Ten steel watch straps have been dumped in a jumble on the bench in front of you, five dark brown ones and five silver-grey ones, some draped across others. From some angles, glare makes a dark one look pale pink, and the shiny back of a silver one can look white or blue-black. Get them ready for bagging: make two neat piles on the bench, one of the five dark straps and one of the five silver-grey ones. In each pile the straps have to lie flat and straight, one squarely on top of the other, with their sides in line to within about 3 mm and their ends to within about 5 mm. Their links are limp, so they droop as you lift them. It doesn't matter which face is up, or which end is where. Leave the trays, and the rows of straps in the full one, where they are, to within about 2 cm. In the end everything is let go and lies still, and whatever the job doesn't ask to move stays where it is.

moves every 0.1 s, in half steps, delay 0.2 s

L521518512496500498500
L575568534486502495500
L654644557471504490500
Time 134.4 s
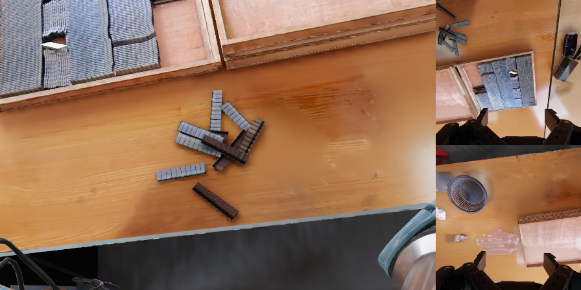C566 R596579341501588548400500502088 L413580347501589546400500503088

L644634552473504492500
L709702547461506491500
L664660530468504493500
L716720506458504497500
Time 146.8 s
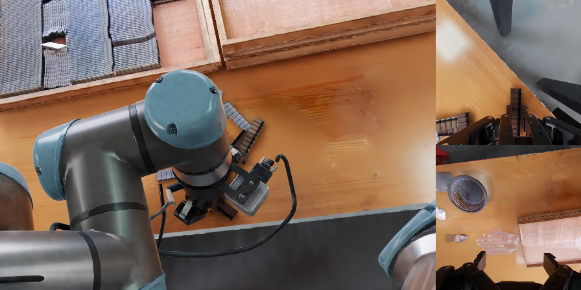C566 R596579341501588548400500502088 L484676304500600500438500421018

L500456500
L500476500
L500488500
L502494500
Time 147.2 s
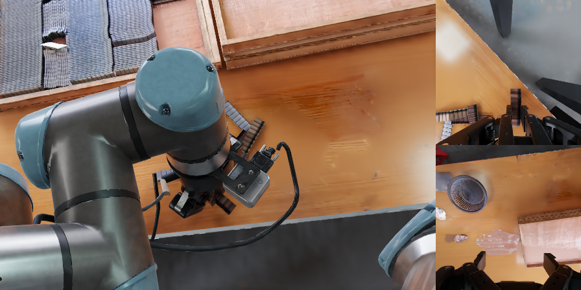C566 R596579341501588548400500502088 L484669304500600500438500421018

hold
hold
hold
L500504500
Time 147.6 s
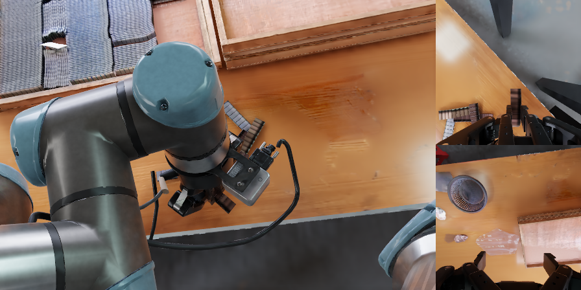C566 R596579341501588548400500502088 L484667304500600500438500421018

L500504500
hold
L498504500
hold
hold
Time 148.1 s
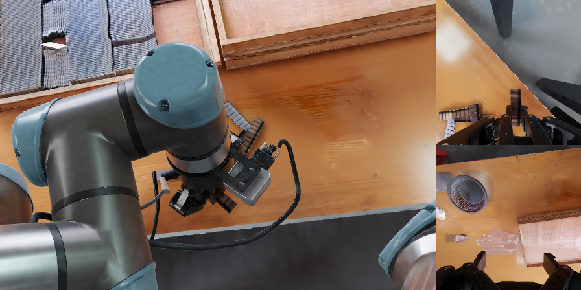C566 R596579341501588548400500502088 L484668304500600500438500421018

hold
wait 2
L489500509500494500490
L463500531500478500490
L423504560500456500490
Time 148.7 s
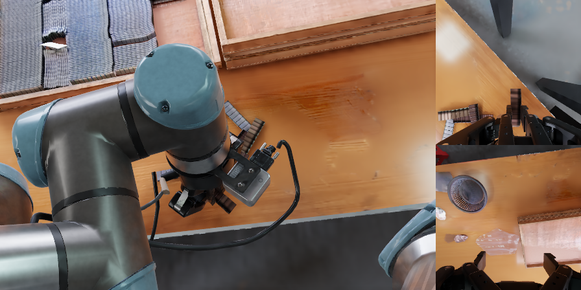C566 R596579341501588548400500502088 L484668304500600500438500421018

L379506586500430500490
L337510601500410500490
L307510601500398500490
L298510588500394500490
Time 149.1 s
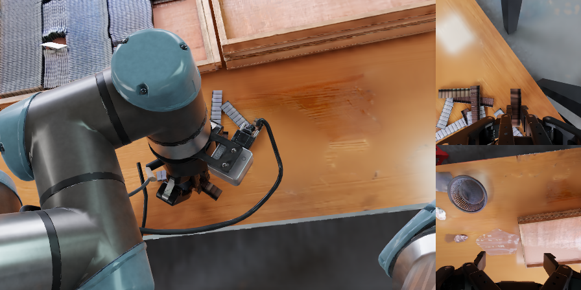C566 R596579341501588548400500502088 L476668310500600500451500413018

L310510567500402500490
L348508544500422500490
L398506524500448500490
L439502513500470500490
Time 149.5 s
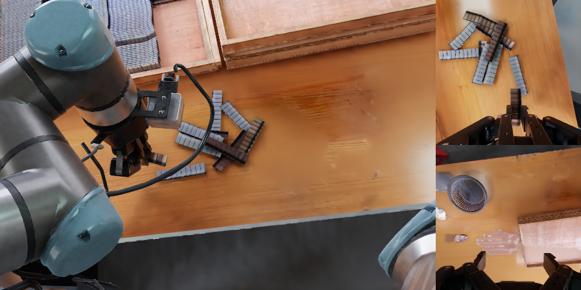C566 R596579341501588548400500502088 L451670322500600500496500400018

L469502506502484500490
L486500503502492500490
L494500502
hold
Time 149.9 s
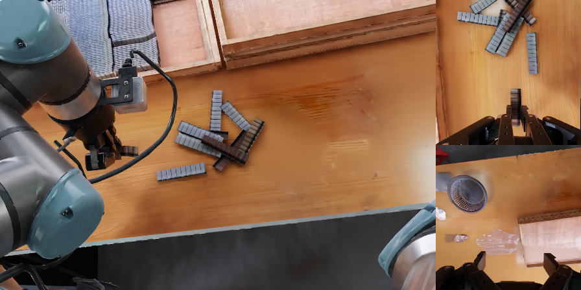C566 R596579341501588548400500502088 L443670323500600500509500400018

hold
hold
hold
hold
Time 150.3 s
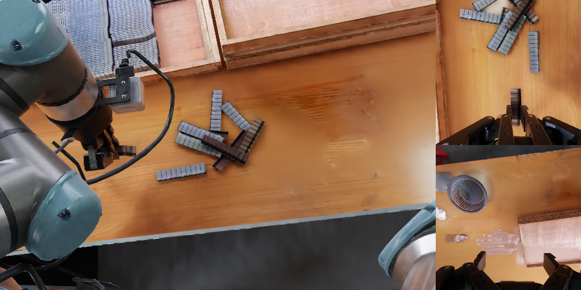C566 R596579341501588548400500502088 L443670324500600500510500400018

L502512500
L502522500
L504532500
L502530498
L502530498
L502530498
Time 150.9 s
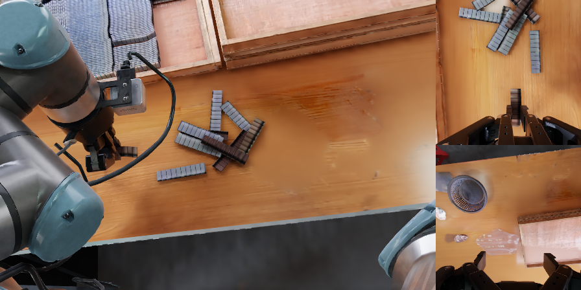C566 R596579341501588548400500502088 L443672324500600501510501400018

L502530500
L502530500
L502522500
L500516500
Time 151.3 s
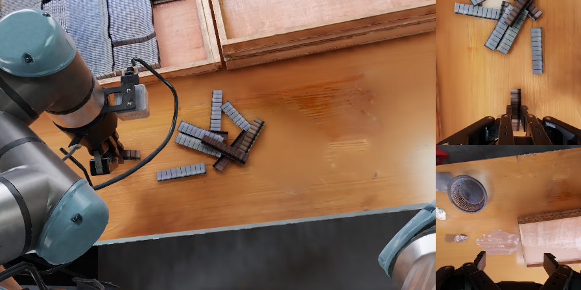C566 R596579341501588548400500502088 L443676324500600501510501400018

L500508498498500500514
L500504498498500500509
L500472498498502500509
L500442500500502500509
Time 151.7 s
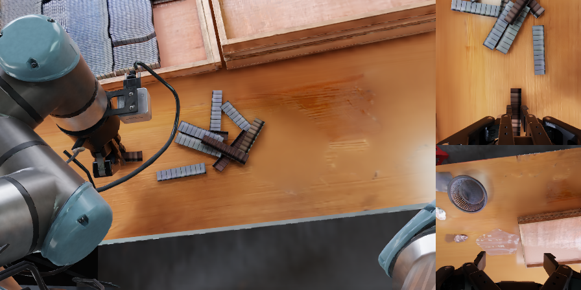C566 R596579341501588548400500502088 L444678324500600500510500400018

L500442500500502500507
L500452500
L500470500
L500484500
